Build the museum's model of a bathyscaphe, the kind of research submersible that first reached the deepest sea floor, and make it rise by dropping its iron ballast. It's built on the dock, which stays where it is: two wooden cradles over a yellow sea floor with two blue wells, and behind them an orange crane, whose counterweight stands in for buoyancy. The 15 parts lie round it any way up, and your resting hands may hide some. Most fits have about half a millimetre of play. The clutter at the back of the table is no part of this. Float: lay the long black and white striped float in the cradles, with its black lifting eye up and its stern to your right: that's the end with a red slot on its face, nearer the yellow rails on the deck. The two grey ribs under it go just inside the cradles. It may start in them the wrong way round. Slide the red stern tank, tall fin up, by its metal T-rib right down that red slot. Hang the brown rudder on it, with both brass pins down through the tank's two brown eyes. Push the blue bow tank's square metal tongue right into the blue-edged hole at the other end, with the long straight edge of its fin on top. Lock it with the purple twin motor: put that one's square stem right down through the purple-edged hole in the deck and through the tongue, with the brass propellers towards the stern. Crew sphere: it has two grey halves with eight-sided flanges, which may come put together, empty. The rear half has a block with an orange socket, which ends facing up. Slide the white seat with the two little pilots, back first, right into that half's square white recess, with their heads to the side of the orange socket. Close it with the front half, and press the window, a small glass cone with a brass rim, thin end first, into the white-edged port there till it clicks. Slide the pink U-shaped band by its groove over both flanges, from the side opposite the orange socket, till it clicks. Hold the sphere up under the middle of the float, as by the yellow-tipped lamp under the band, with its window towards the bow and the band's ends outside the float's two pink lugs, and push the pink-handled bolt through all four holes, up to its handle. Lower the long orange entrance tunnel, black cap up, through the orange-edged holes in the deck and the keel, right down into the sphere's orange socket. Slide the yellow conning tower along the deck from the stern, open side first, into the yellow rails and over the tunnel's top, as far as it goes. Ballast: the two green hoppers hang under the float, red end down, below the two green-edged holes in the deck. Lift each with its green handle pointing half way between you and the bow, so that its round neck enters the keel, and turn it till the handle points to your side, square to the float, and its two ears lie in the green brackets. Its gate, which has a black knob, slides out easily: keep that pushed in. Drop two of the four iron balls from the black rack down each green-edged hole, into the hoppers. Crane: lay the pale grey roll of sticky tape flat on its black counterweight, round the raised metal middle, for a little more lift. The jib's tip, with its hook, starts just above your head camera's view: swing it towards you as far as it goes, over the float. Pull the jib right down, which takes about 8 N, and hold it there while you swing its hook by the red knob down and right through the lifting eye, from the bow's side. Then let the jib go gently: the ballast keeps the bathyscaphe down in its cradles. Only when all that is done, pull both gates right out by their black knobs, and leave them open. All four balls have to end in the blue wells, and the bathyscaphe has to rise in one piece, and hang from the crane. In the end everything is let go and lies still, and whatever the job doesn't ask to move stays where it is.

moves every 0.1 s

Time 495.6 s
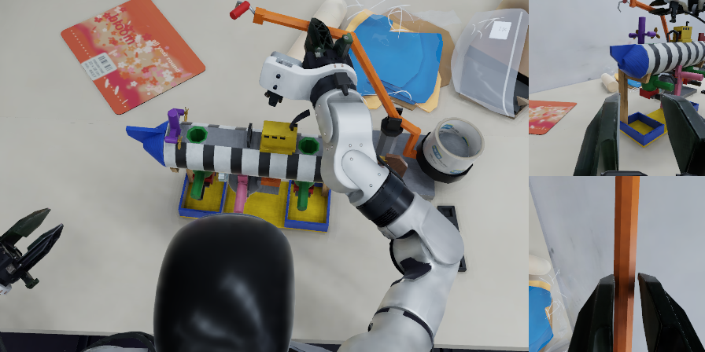C560 R521649393482503598519402506015e555665317 L434680333570480568570502428028e427689265

hold
hold
R500500494500495500490
R499500488500491500490
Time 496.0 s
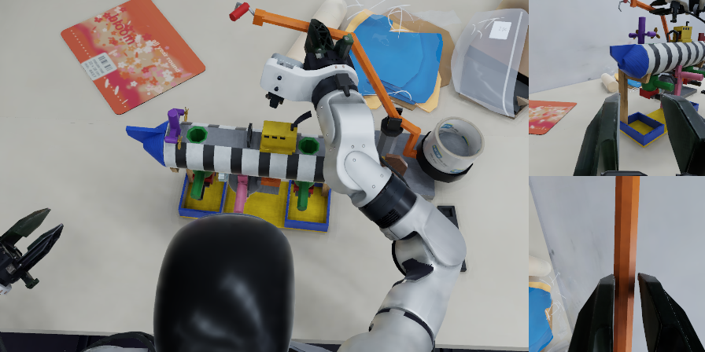C560 R521649392478502598518402507014e556665316 L434680333570480568570502428028e427689265

R498499483500487500490
R499500482500487500490
R499499482500486500490
R499499482500486500490
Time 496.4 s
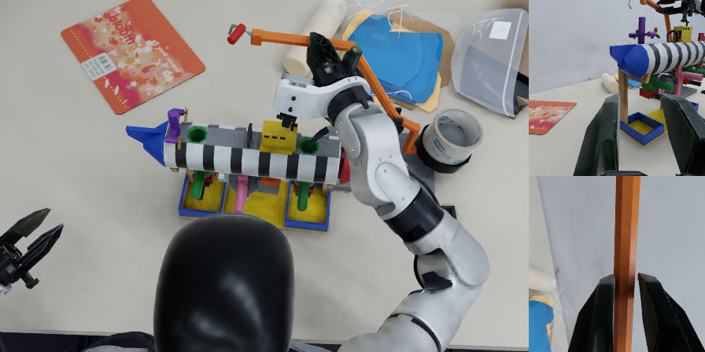C560 R520649386462502593517402509014e562667311 L434680333570480568570502428028e427689265

R500500482499486500490
R501500482499487500490
R502500482499486500490
R502500482499486500490
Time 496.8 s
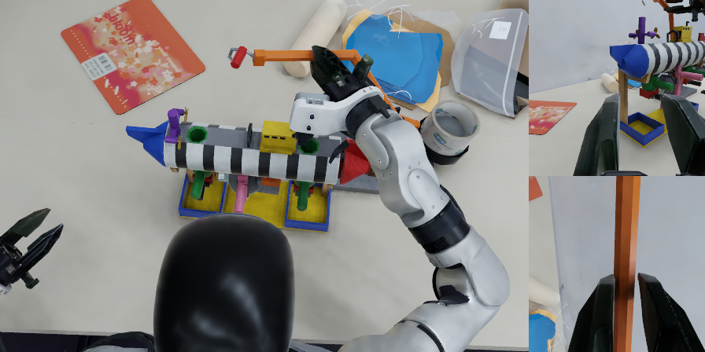C560 R520649380448502585515402511014e567667306 L434680333570480568570502428028e427689265

R503500484499487501490
R504500486499488501490
R504500489499491501490
R503500491499493501490
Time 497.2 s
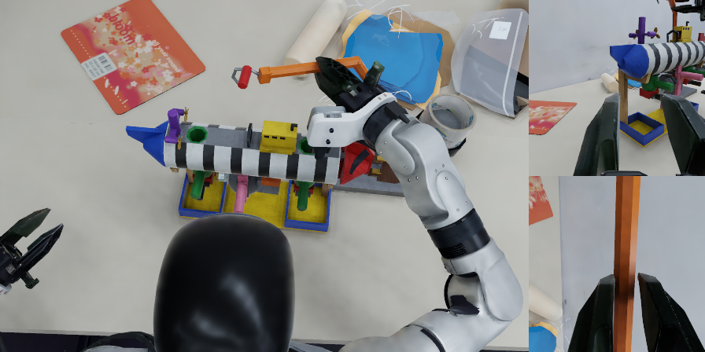C560 R521649376438502579513402513014e570667303 L434680333570480568570502428028e427689265

R503500494499495501490
R503500495499496500490
R502500496499497500490
R502500496499497500490
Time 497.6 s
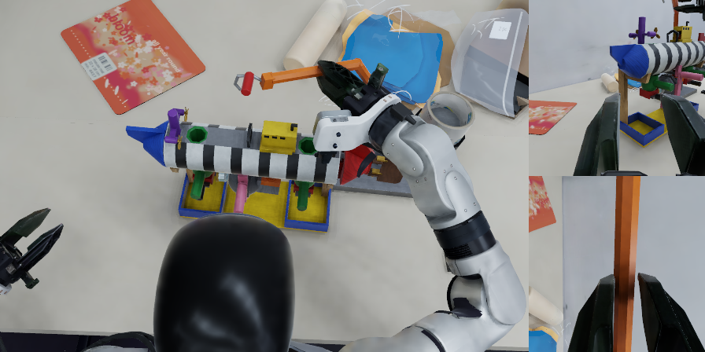C560 R522649374435502576513402514014e571667302 L434680333570480568570502428028e427689265

R499503496500498499490
R496506496501499497490
R492510495502499494490
R488513493502499492490
